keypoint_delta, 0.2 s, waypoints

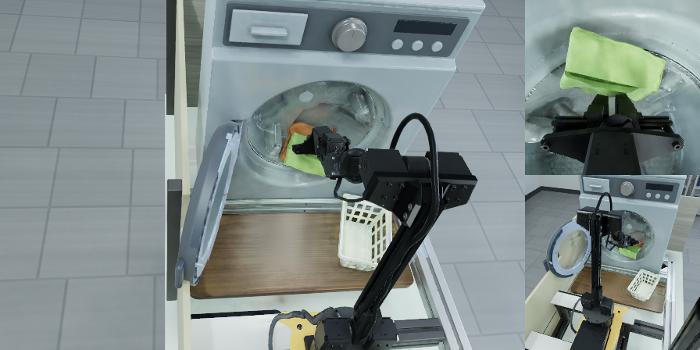R 201 643 602, -4 55 83, -96 20 -18, 11. Camera 813, 12 78 61, 99 -16 0

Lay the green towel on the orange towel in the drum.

R501505529492504496512500500
